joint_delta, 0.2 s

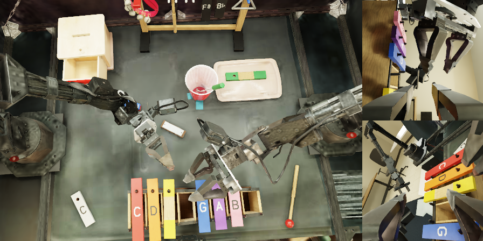R joints 16 -1 40 -23 -31 67, -174 -10 213, -45 87 -20, 64 16 -75, 59. L joints 12 15 40 69 -76 -123, -116 37 180, -80 -61 0, -1 0 100, 24. Camera -201 6 854, 28 0 -96, -6 -100 -1

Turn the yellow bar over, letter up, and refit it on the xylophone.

R529484514574545347501 L527578411620423467501
